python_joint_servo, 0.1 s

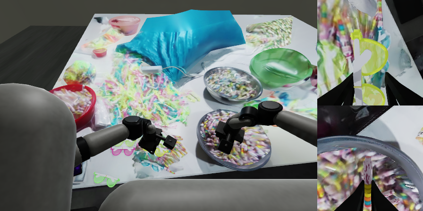R joints -17 58 -34 -105 -46 -33 -71, 417 -223 156, -7 5 -100, 51 86 1, 9. L joints -20 39 -54 -105 -41 20 -71, 416 76 116, -8 -14 -99, -91 42 1, 39. Torso joints 600. Base. Camera 61 58 757, 70 0 -71, 0 -100 0
right.servo_j([-0.288, 1.008, -0.595, -1.831, -0.799, -0.579, -1.240])
right.gripper.move(0.009)
left.servo_j([-0.346, 0.687, -0.935, -1.826, -0.720, 0.357, -1.231])
left.gripper.move(0.039)
torso.move(0.600)
base.move(0.000, 0.000, 0.000)

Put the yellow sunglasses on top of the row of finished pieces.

right.gripper.move(0.003)
left.servo_j([-0.335, 0.636, -0.936, -1.754, -0.741, 0.328, -1.226])
left.gripper.move(0.033)
